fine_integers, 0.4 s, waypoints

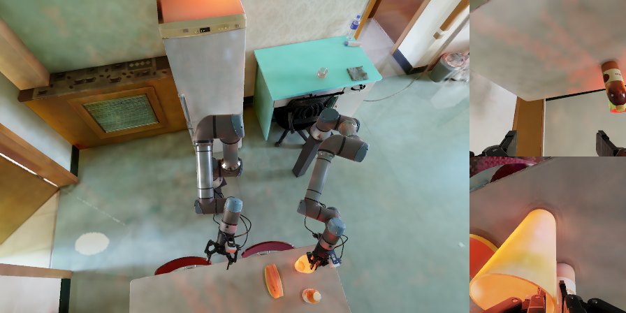R -761 166 141, -40 43 -81, -59 -80 -13, 17. L -556 621 332, -65 58 -50, -67 -74 0, 88. Camera -668 588 1579, 42 -20 -88, -43 -90 0
-76080,16636,14142,-26098,8047,7657,1657,-55607,62082,33242,-22831,8711,13219,8760

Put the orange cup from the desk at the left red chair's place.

-73838,14913,20320,-26114,8051,7636,3559,-55604,62091,33227,-22834,8694,13246,8760
